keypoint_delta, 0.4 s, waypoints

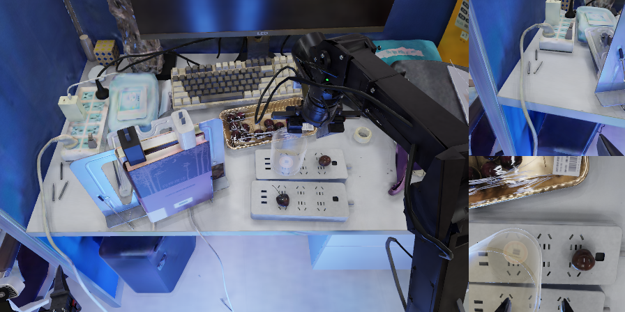R 149 579 456, -1 98 19, 100 1 0, 37. L -350 601 165, -20 27 94, 98 -1 21, 88. Camera 718, -1 82 57, 100 1 0

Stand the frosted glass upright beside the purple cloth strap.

R500500499504500498495500498
